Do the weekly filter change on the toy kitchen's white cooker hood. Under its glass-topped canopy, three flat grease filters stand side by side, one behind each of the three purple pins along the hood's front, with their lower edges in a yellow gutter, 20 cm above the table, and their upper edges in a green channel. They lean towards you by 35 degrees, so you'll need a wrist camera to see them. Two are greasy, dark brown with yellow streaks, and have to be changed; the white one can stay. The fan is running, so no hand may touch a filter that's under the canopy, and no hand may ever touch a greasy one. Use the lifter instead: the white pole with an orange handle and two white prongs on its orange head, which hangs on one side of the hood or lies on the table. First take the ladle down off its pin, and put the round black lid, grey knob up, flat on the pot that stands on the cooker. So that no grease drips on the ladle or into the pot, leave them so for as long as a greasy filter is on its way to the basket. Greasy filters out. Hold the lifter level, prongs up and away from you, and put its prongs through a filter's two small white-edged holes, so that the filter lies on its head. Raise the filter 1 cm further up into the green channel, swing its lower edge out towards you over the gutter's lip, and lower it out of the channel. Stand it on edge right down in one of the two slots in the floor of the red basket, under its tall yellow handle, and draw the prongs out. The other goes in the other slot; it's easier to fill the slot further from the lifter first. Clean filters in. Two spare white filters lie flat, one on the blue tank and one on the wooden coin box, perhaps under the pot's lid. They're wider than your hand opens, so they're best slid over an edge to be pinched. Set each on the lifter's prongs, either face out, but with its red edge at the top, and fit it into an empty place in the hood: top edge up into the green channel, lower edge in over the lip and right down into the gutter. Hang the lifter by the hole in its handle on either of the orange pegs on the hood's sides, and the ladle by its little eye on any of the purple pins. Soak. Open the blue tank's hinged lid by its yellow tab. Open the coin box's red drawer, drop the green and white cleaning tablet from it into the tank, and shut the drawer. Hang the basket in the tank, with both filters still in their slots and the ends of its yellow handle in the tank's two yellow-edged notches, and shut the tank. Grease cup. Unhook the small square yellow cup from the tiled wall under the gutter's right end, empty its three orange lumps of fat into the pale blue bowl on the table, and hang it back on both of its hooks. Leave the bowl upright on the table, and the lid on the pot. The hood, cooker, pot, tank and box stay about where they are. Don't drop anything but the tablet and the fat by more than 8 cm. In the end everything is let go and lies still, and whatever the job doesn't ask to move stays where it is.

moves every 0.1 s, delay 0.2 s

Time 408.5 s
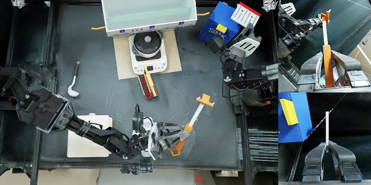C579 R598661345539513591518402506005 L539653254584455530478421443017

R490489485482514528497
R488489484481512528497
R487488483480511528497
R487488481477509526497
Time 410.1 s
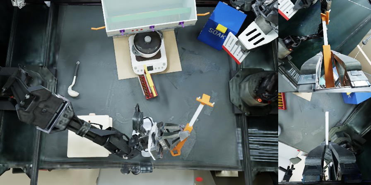C579 R579645311490599488583515553005 L539653254584455530478421443017

R474480474474490526497
R475479476475490527497
R475478477476490528497
R476477479476490529497
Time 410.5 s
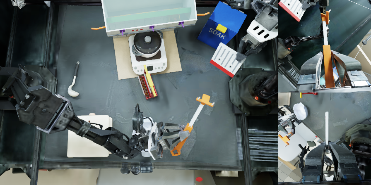C579 R571638301467584456567553552005 L539653254584455530478421443017

R477476481477491529497
R479476482476493529497
R480475484476494529497
R483476482475495529497
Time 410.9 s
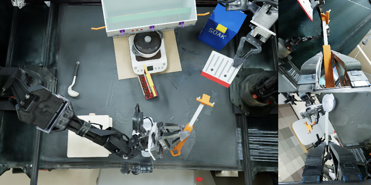C579 R564631294451555432540583539005 L539653254584455530478421443017

R484477481474495528497
R486481482472497525497
R487484482470498523497
R490488482469500520497
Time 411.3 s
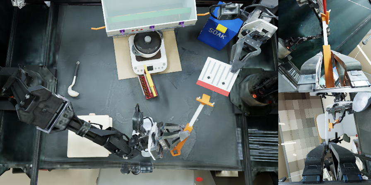C579 R559624287445516418510599512005 L539653254584455530478421443017

R492491482468502517497
R493501484474503512497
R494510487481503508497
R494515491490503504497
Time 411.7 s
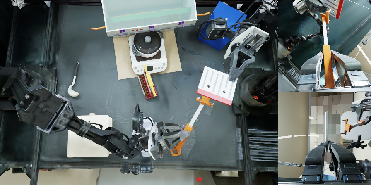C579 R557622280447475419492597476005 L539653254584455530478421443017

R495517493496502502497
R496515495
R497513496
R497508498
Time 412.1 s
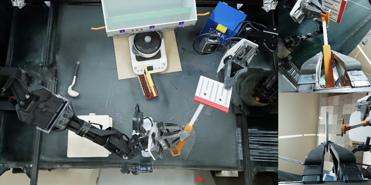C579 R555627277447468421490594468005 L539653254584455530478421443017

R498503499
R499499500500502503497
R500497501501502503497
R499497501501502503497
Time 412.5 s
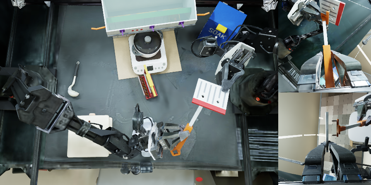C579 R555629277447468422490594468005 L539653254584455530478421443017

R499497501501502503497
R499497501500502503497
R499497502500502503497
R499497501500502503497
R499497501501502503497
R499498501500502503497
R499498501500502503497
R498497502500502503497
R498498502500502502497
R498498502500502502497
R498497502501502503497
R498498501501502503497
R498498501500502502497
R498498502500502502497
R499498501500502503497
R498498501501502502497
R498498502501502503497
R498498502500502503497
R498497501500502503497
R498497502501502503497
R498497502501502503497
R498498501500502502497
R498498501500502502497
R498497502500502503497
R497501504500503503497
R497504505500504503497
R497505505499504502497
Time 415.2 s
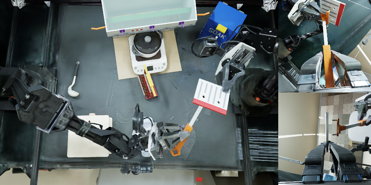C579 R555629277448467421489594468005 L539653254584455530478421443017

R497504505499504502497
R498504503500503502497
R498504501500503503497
R498504499500502503497
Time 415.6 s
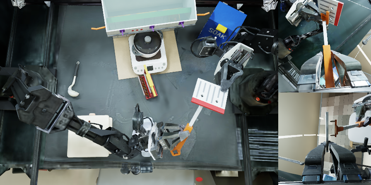C579 R555631277447467422488594468005 L539653254584455530478421443017

R499503500
hold
R500499500
R499497501501501502497
